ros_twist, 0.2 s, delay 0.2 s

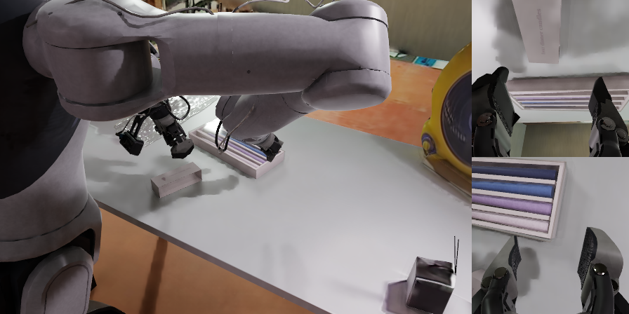R 454 -187 119, 65 21 -73, 5 -97 -23, 61. L 331 5 104, 22 -16 -96, 30 95 -9, 73. Camera -254 -623 665, 66 49 -57, 60 -80 0

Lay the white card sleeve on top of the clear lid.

right_twist: {linear: {x: 0.000, y: 0.000, z: 0.000}, angular: {x: 0.00, y: 0.00, z: 0.00}}
right_gripper: {position: 0.060}
left_twist: {linear: {x: -0.031, y: -0.011, z: -0.004}, angular: {x: 0.08, y: -0.02, z: -0.01}}
left_gripper: {position: 0.072}
